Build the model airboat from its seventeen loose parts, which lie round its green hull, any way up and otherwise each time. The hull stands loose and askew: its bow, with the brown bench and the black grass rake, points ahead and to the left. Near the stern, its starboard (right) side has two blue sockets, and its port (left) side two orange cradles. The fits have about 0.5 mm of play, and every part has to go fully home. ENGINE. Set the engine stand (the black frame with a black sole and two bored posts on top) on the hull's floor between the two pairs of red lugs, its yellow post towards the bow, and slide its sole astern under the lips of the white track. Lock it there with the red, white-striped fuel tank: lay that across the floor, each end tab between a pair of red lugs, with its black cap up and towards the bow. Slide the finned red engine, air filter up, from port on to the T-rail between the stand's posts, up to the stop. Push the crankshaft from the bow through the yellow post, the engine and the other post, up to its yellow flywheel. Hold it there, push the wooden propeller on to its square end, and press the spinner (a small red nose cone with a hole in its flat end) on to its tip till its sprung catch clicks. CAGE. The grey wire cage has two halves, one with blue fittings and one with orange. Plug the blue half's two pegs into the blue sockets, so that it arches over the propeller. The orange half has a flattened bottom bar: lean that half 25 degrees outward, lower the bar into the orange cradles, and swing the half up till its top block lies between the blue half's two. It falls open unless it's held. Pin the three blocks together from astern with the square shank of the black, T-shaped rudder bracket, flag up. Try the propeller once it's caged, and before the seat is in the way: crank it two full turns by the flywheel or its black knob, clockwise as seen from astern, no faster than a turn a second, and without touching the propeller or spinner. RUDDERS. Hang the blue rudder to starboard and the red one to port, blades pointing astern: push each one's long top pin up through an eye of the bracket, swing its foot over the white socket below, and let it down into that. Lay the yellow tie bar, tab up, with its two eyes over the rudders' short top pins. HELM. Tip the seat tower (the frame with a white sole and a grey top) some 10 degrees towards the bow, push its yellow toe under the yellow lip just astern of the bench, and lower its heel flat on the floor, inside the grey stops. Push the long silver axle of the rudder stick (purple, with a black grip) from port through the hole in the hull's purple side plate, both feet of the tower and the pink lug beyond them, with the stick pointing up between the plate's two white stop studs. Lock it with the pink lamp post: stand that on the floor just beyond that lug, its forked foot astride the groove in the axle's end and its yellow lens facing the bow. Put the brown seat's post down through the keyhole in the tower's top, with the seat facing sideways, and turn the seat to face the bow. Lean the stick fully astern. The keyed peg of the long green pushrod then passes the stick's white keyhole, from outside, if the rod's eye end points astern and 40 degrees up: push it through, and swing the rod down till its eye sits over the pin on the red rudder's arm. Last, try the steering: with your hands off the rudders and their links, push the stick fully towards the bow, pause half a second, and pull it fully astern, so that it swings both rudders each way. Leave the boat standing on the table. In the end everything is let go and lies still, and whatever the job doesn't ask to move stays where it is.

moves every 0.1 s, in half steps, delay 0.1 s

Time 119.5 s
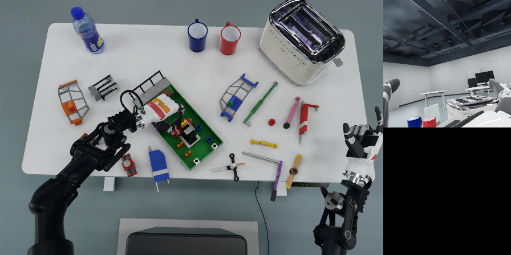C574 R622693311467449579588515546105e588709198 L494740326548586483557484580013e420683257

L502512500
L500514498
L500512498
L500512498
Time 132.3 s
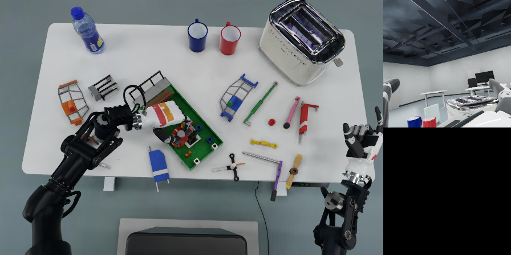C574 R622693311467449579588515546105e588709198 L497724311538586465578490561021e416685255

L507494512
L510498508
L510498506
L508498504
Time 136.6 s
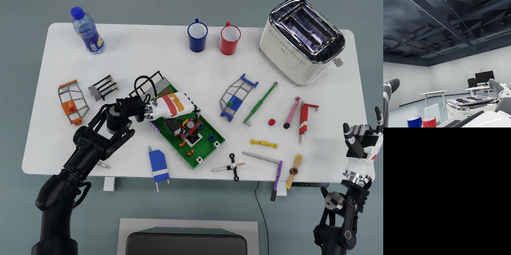C574 R622693311467449579588515546105e588709198 L504723318539586466576490564032e424682260

hold
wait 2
L492488504
L484474507
L472466509
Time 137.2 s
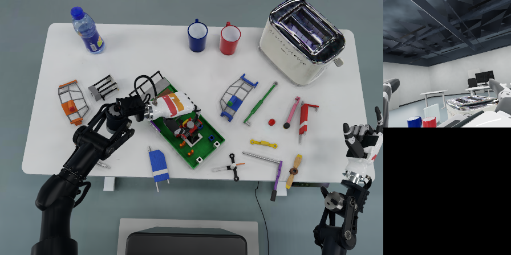C574 R622693311467449579588515546105e588709198 L503721318539585466576490564032e423681260

L466462509504498502500
L450468500508492506524
L433474489512488509524
L421484481513488511514
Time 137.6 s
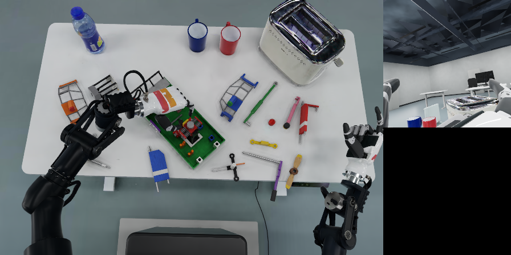C574 R622693311467449579588515546105e588709198 L497714318539588471575489566047e417678258

L419486480513488513505
L421486479513486513500
L421486477515486511500
L449496484508492508500
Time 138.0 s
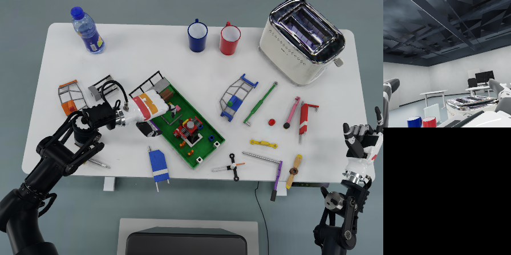C574 R622693311467449579588515546105e588709198 L482709314533593485569487571053e402677249

L449496484506492508500
L439488483510490510500
L423486479513486513500
L447496486506492510500
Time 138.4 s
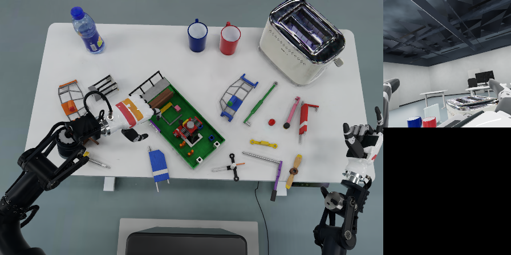C574 R622693311467449579588515546105e588709198 L471707311528596494565486575054e393675242

L447504484508492508500
L437504481512488509500
L421508475513486513500
L423524475511488514500
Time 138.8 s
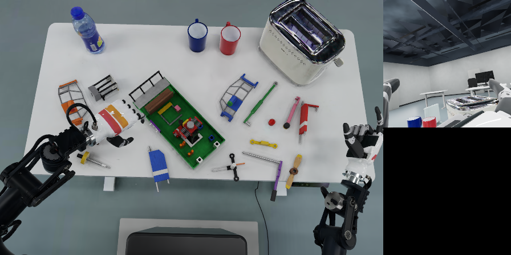C574 R622693311467449579588515546105e588709198 L461706307523597503561483577054e386671232

L425536477511488514500
L427540475511488514500
L431546475511488512500
L435554477509488512500
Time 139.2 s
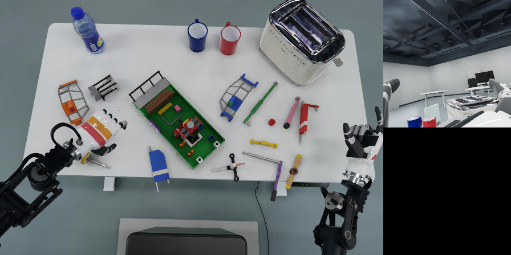C574 R622693311467449579588515546105e588709198 L448712304515598515556479580054e381667222

L437558475507488512500
L463536482502494506500
L463536482502494506500
L451542484508492508500
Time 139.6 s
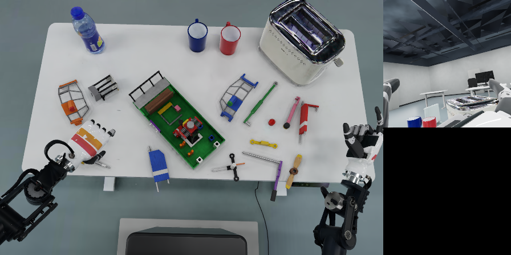C574 R622693311467449579588515546105e588709198 L440719301510598520553478582054e379665216

L439556477508490510500
L461538482502492506500
L463536482502492506500
L453542484508492510500
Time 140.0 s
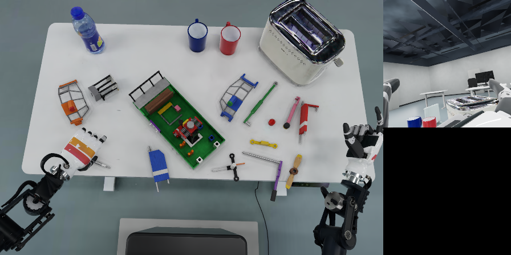C574 R622693311467449579588515546105e588709198 L431727299504596527549474583054e378664212

L445552478506490510500
L463536484504494506500
L473530485502496504500
L474526489504494504500
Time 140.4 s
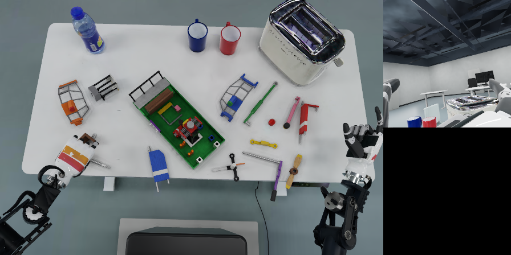C574 R622693311467449579588515546105e588709198 L423734296497595532547473584054e378665209

L474526489502494504500
L479522489502496502500
L484518491502498502500
L486516491502498502500
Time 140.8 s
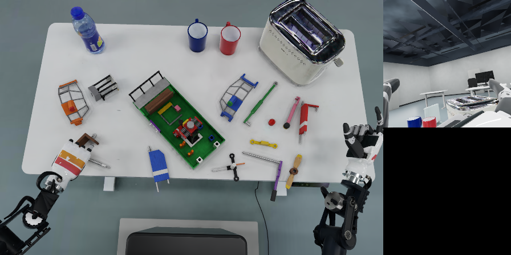C574 R622693311467449579588515546105e588709198 L418738295494594534545472585054e378666208

L488512495
L490512494500498502500e498494510
L490512494e499492512
L488498507504498504500
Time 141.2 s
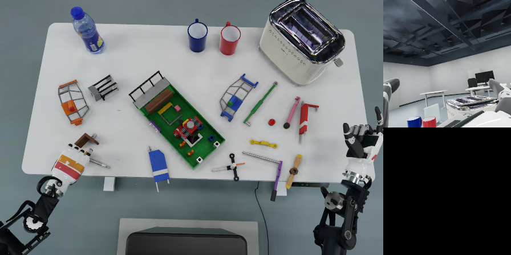C574 R622693311467449579588515546105e588709198 L417741293494594534545472585054e378667208

L488500503
L494504498
L496504498
hold
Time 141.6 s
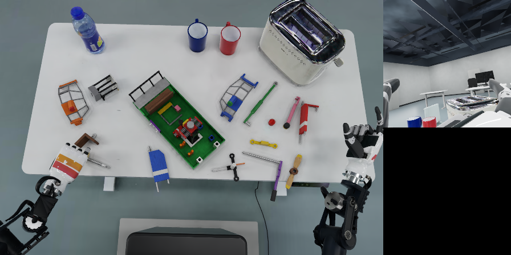C574 R622693311467449579588515546105e588709198 L415741294492593536544471585054e378666209

hold
hold
L500514502502500500500
L498526508504498502500
L498528508
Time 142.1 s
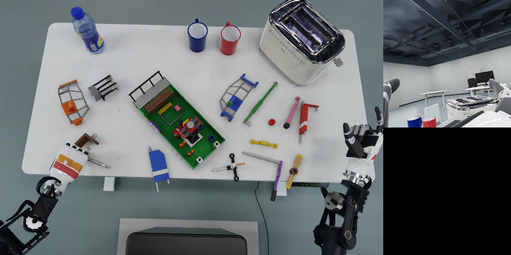C574 R622693311467449579588515546105e588709198 L415742294491593537544471585054e379668209

L500524510
L501520512
L501520512
L500510508e503504514
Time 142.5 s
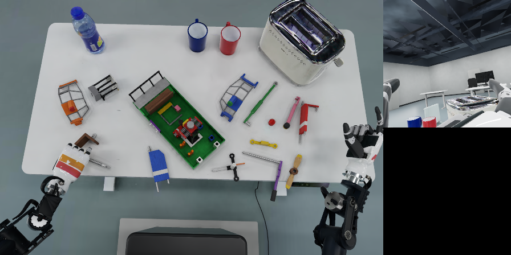C574 R622693311467449579588515546105e588709198 L414748296491592537544471585054e380673210

L502502504e501496512
L498490510502500500460
L498494504502500500460
L498496502502500500461
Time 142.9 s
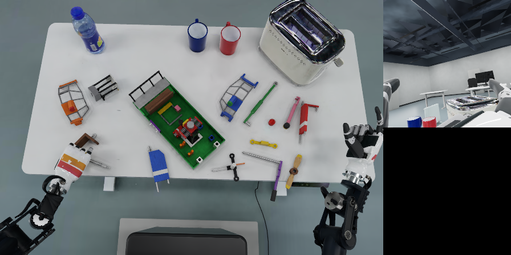C574 R622693311467449579588515546105e588709198 L415749296491593537544470585043e380673211

L498498502500500500461
L498500500500500500461
L498486500
L498472500
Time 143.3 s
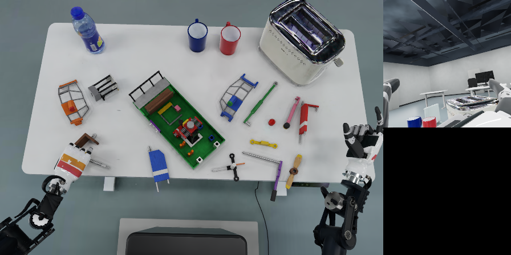C574 R622693311467449579588515546105e588709198 L414748296492593537544470585043e380672211

L498458502
L498450500
L498466500
L498488498
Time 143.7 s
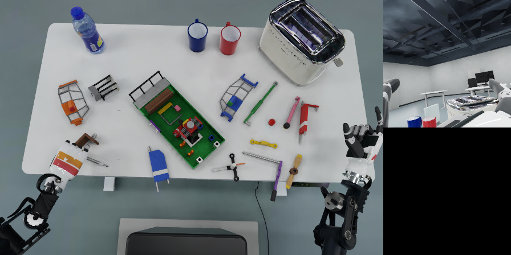C574 R622693311467449579588515546105e588709198 L414740296492592537544470585043e379667211

hold
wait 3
L510462506500502498490
L519424513500504498490
L537434528504510496490
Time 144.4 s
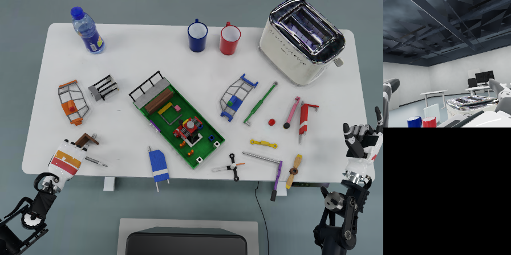C574 R622693311467449579588515546105e588709198 L416733297493593536544470585043e378664211

L552466538506514494490
L560482541506512490490
L562484543505512488490
L566486545505514488490
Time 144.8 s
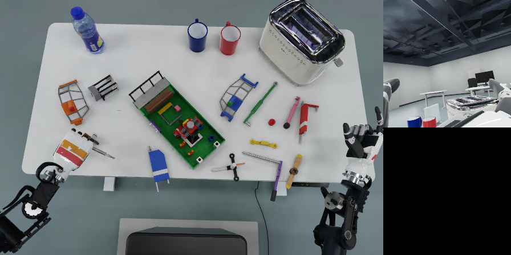C574 R622693311467449579588515546105e588709198 L426729304501592539550466580043e379665214

L564486543507512488490
L564486545507512488490
L566488545505514488490
L566486543506512490490
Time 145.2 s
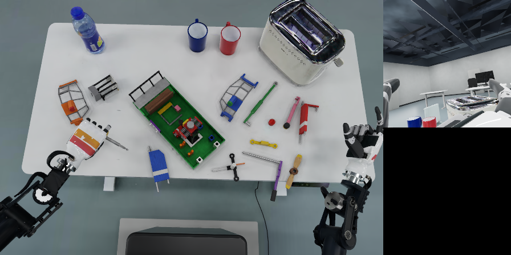C574 R622693311467449579588515546105e588709198 L438727312511590542554459574043e382673220

L566486541506512490490e524524547
L568488541505514488490e528522551
L564480547507514488490
L568484545506514490490
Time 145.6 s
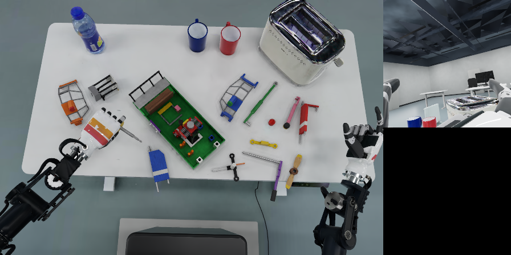C574 R622693311467449579588515546105e588709198 L449725320521588543557453568043e387678229

L570490543504514490490
L568488543505514488490
L568490541505514488490
L570496541505514488490
